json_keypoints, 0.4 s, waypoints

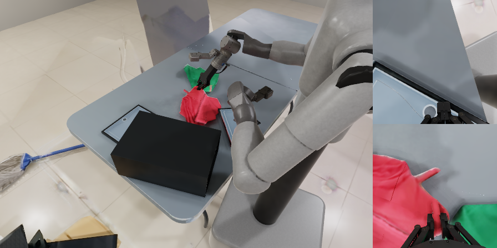R 490 -216 49, 43 35 -83, 62 -78 0, 9. L 184 -114 21, -21 -48 -85, -91 41 0, 0. Camera 129 663 770, 30 -63 -72, -90 -43 0
{"right": {"points": [437.4, -257.8, 148.7, 480.5, -204.7, 49.0, 498.7, -227.6, 48.9]}, "left": {"points": [209.7, -55.7, 123.1, 174.9, -109.6, 21.2, 193.2, -117.8, 21.3]}}

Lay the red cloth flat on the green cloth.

{"right": {"points": [451.7, -295.9, 173.1, 505.9, -252.5, 74.7, 516.2, -269.6, 74.9]}, "left": {"points": [209.6, -55.1, 122.7, 174.8, -108.9, 20.7, 193.1, -117.0, 20.7]}}
